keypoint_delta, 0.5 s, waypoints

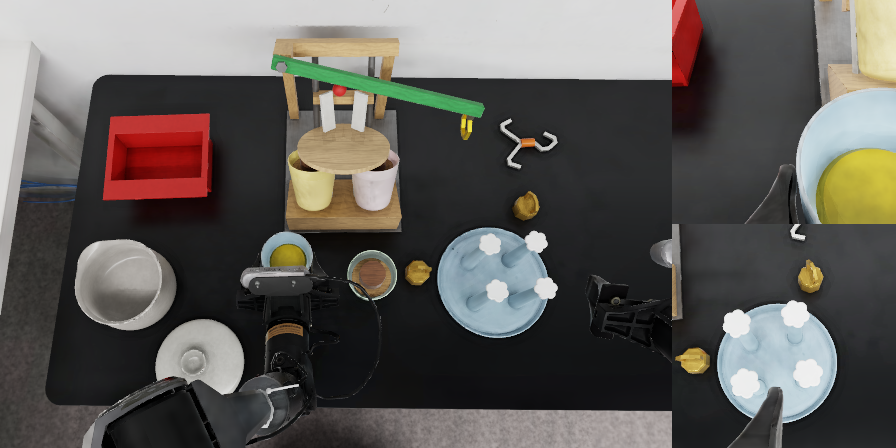R 316 532 84, 6 84 54, 99 0 -11, 86. L -70 765 167, -5 53 85, 100 5 3, 72. Camera 859, 0 96 28, 100 0 0

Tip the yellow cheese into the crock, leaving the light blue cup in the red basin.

R500500500500500500500499500 L417462536515530463545515503
